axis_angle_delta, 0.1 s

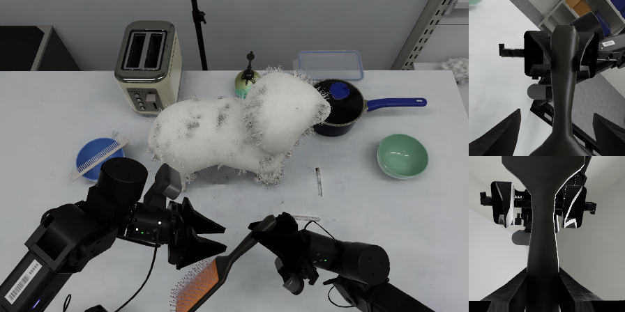R 162 -37 329, 16 88 44, -74 -19 65, 23. L 151 29 323, -11 -91 -40, -71 -21 67, 56. Camera 19 -19 895, 45 3 -89, 1 -100 -3

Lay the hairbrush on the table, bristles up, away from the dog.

right position: 0.0 0.0 -0.3; rotation: -0.69 -0.53 -0.50 0.5; gripper: 0.0
left position: 0.0 0.0 1.3; rotation: -0.66 -0.73 0.19 3.1; gripper: 5.6
